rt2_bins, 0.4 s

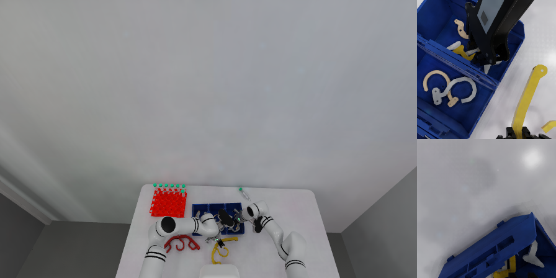R 458 -87 52, 19 29 -94, -81 58 2, 19. L 344 -10 76, 9 -15 -98, -84 -55 1, 12. Camera -58 28 1317, 68 1 -73, -1 -100 -2

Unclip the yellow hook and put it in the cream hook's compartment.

0 94 125 156 136 125 138 176 128 128 128 128 128 128 255
